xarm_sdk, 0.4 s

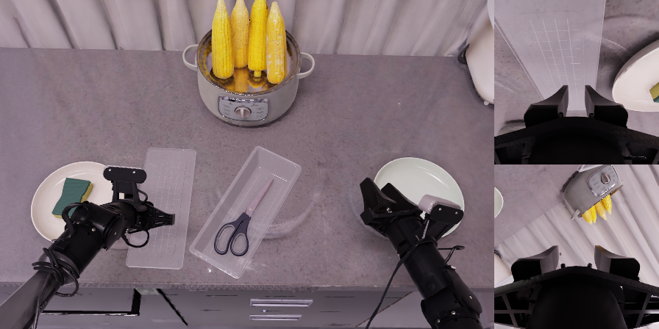R 337 -245 196, 94 27 -19, -12 81 57, 52. L 348 201 63, 47 -7 -88, 11 99 -2, 21. Camera 16 -8 856, 49 -1 -87, 0 -100 1
right.set_servo_cartesian([337.3, -245.5, 195.6, 108.4, 53.0, 121.1])
right.set_gripper_position(519)
left.set_servo_cartesian([347.6, 200.9, 62.8, -178.9, 28.3, 174.3])
left.set_gripper_position(211)

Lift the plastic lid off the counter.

right.set_servo_cartesian([337.3, -245.3, 195.6, 108.3, 53.1, 121.1])
right.set_gripper_position(520)
left.set_servo_cartesian([346.0, 224.7, 49.1, -180.1, 28.0, 177.1])
left.set_gripper_position(201)
